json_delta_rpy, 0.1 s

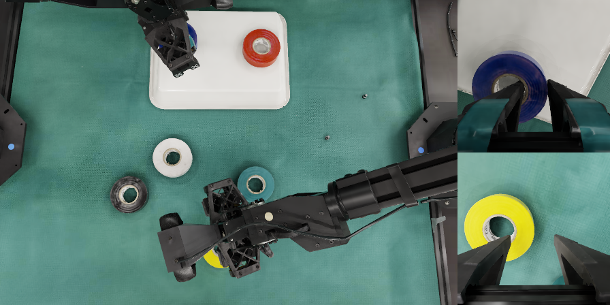R -149 -3 43, -7 24 -97, 95 31 1, 40. L 179 73 86, 10 -23 -97, -91 -40 0, 24. Camera -131 3 678, 19 -3 -98, 1 -100 3

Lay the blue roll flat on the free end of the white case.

{"right": {"position": {"x": 0.4, "y": 0.0, "z": 0.2}, "grip": 0.57}, "left": {"position": {"x": 0.2, "y": 0.0, "z": -0.4}, "grip": 0.11}}
